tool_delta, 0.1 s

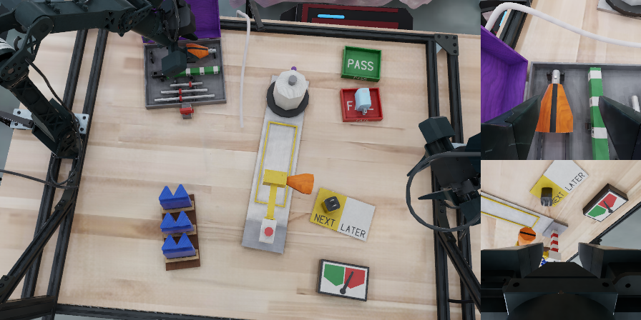R 328 724 151, -54 82 -20, 35 0 -94, 41. L -110 894 527, 62 78 6, 11 -1 -99, 53. Camera 964, 0 97 26, 100 0 0

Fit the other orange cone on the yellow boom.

R500500500500500500501 L479486494507493507499
